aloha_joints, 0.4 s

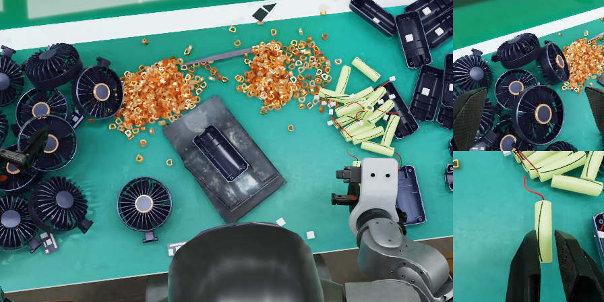R joints 28 -40 0 -50 68 43 -47, 174 -203 45, 64 -11 -76, -16 -99 1, 14. L joints -15 57 33 -21 -19 75 -58, 295 271 180, 72 -34 -61, -40 -92 4, 82. Camera 69 15 905, 20 -3 -98, -12 -99 0
[-0.255, 0.994, 0.579, -0.370, -0.335, 1.317, -1.020, 1.00, 0.486, -0.696, -0.006, -0.870, 1.193, 0.745, -0.814, 0.17]

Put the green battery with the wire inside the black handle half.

[-0.255, 0.994, 0.579, -0.370, -0.335, 1.317, -1.020, 1.00, 0.388, -0.742, 0.006, -0.950, 1.330, 0.843, -0.913, 0.00]
